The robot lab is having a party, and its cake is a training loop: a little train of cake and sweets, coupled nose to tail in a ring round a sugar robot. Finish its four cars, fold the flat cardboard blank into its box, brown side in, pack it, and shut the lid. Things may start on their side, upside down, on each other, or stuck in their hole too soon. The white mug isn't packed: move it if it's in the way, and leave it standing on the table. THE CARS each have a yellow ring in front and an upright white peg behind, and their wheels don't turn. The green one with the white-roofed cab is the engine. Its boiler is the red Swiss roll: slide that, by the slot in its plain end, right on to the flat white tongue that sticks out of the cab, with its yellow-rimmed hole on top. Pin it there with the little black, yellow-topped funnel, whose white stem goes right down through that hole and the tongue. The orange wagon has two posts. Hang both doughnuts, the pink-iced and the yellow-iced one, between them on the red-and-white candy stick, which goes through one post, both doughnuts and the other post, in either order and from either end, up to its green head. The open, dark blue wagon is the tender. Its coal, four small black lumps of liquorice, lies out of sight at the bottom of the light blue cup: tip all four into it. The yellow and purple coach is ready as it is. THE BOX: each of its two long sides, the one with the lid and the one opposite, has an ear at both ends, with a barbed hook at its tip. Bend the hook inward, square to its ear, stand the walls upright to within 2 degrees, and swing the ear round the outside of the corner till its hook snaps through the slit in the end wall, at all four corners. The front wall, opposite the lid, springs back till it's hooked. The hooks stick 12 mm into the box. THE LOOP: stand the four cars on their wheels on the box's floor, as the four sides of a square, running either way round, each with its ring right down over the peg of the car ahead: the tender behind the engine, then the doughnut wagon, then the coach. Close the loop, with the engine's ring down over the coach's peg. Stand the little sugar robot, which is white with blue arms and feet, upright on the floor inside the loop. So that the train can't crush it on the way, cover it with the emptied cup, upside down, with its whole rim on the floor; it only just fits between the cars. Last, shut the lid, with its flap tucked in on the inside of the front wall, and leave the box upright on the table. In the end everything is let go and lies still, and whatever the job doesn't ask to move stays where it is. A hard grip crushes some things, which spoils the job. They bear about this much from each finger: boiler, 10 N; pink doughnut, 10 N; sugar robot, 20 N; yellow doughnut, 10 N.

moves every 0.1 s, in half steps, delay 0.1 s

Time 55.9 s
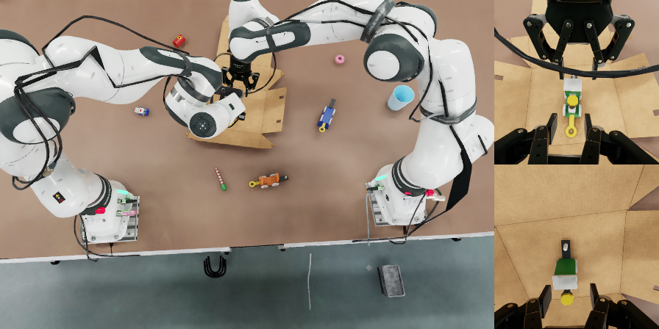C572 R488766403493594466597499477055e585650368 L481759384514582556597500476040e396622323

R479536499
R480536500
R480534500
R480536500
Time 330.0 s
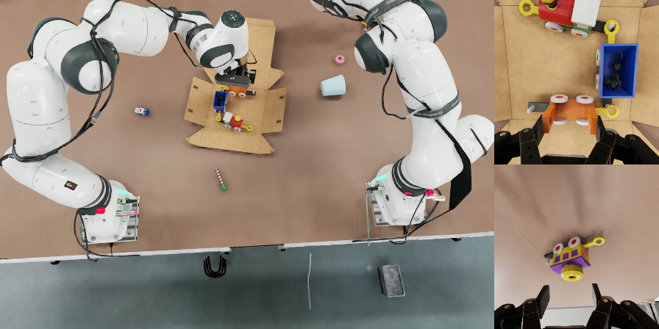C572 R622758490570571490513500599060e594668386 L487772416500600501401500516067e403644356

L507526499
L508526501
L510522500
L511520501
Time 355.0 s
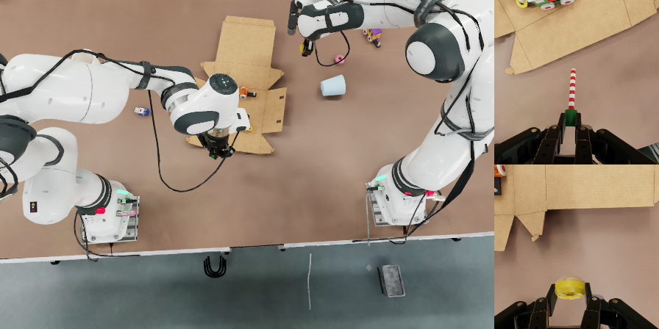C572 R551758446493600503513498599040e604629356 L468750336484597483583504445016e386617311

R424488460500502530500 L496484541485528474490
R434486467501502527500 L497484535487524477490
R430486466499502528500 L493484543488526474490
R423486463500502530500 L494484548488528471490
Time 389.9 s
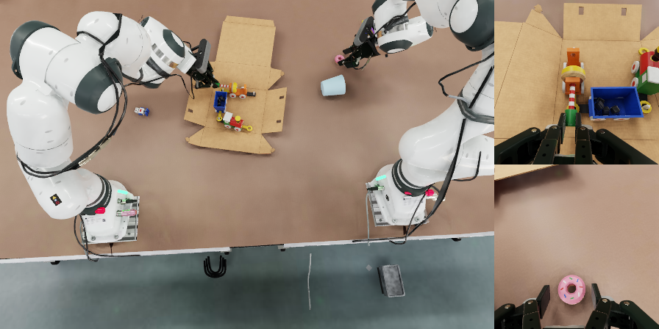C572 R594780455444579525543502590059e633635373 L465773418556582493486500401016e407635342

R485522509
R486520508
R489516506
R491512505
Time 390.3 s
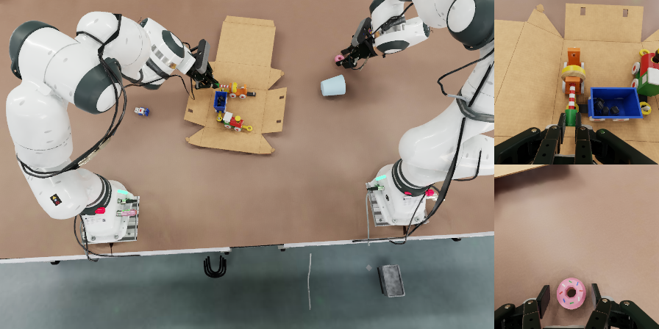C572 R593782456444579525543502590059e633636374 L465773418557582493488500401016e407635342

R494508505
R494506505
R495506504
R494506502
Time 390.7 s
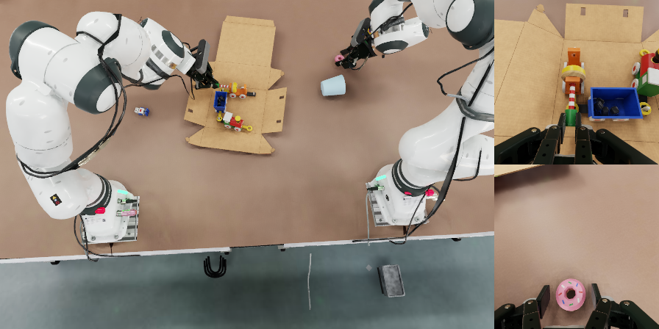C572 R592783456444579525543501590059e633637375 L465773418557582493489500401016e407635342

R497506502
R498504501
hold
hold
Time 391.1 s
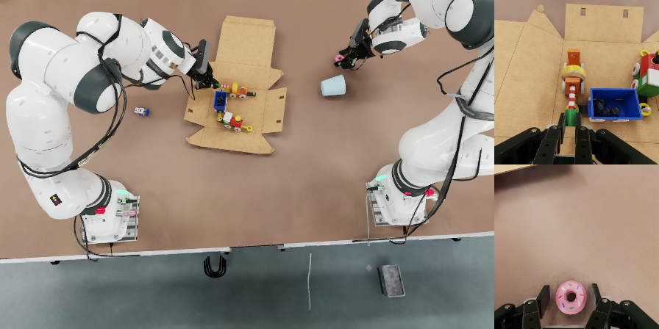C572 R591784456445579525542501591059e633637376 L465773418557582493489500401016e407635342

hold
hold
hold
hold
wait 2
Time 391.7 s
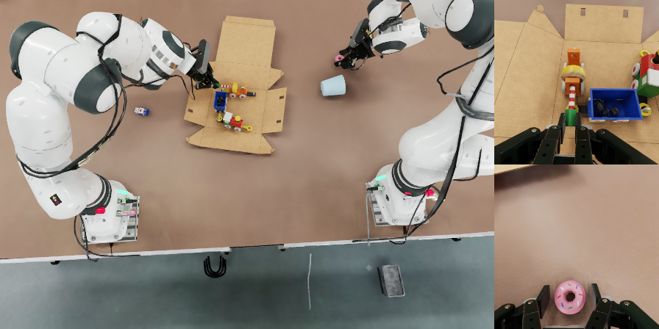C572 R591784457445579525543501591059e633638376 L465773418557582493489500401016e407635341

R500498497501500502481
R500498497501500502481
R500498497500500500482
hold
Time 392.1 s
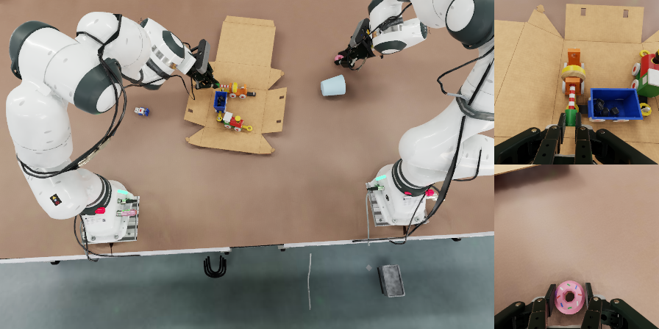C572 R592784457444579526543500590042e634638376 L465773418557582494489500401016e407635341

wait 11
R500488497
R500476497
R500454497
R500430497
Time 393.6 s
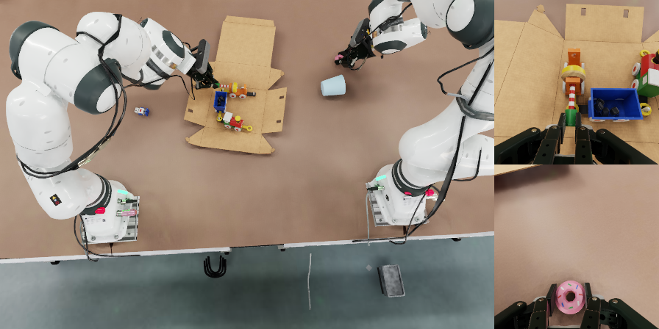C572 R592783457444579526543501590040e634637375 L465773418557582494489500401016e407635341

R499438496
R498452494
R497472490
R498488491
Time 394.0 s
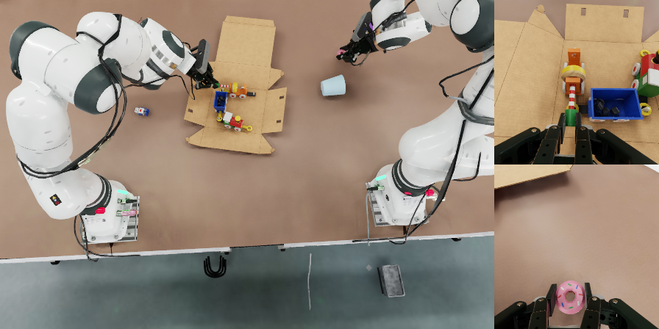C572 R592776457445579527544500590040e633633371 L465773418557582494489500401016e407635341

R499494493
R499494496
R499494498
R503492500
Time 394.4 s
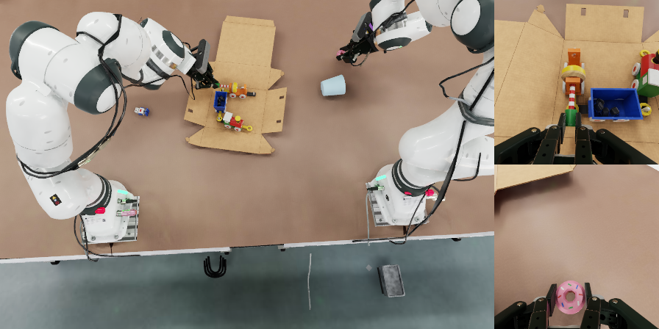C572 R591776456445579526543501590040e632633370 L465773418557582494489500401016e407635341

R503494500
R503496500
hold
hold
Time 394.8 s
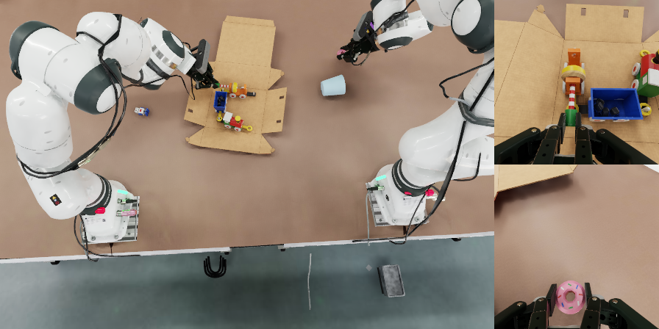C572 R592775457444579526543501590040e632632370 L465773418557582494489500401016e407635341

hold
hold
hold
hold
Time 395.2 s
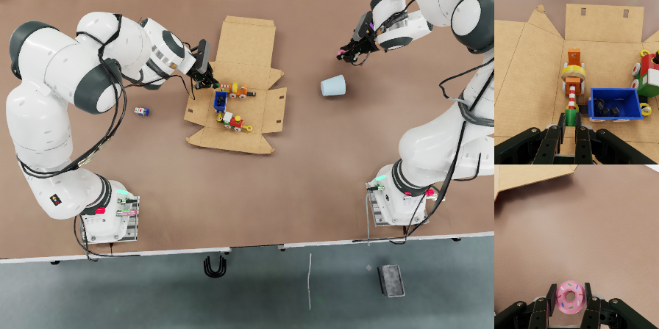C572 R591775456444579526542501591040e632632369 L465773418557582494489500401016e407635341

hold
R486474495492508503500
R471450489484516505500
R451442480473526508500
R439444474469532509500
R434456467466534509500
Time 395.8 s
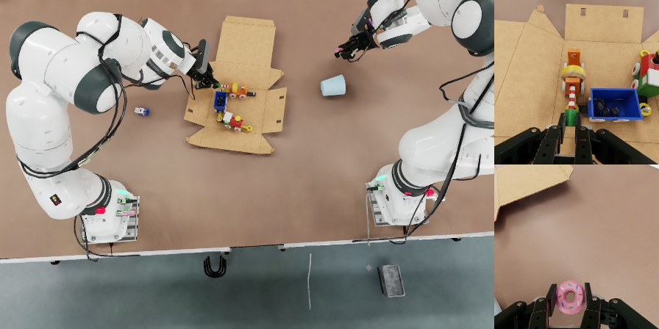C572 R587770455444580523551511586040e630630366 L465773418557582493489500401016e407635341

R435470465465536510500
R437480468463536508500
R440486471463536511500
R439486474463536511500
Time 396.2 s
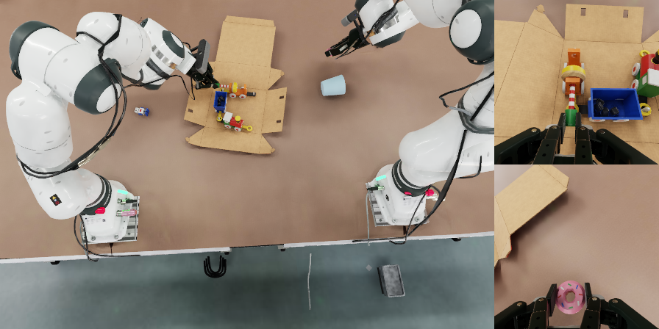C572 R576764450444581518565529571040e626627361 L465773418557582494489500401016e407635341

R439486474463536511500
R438488475465538510500
R436486476465538510500
R435488475465536510500
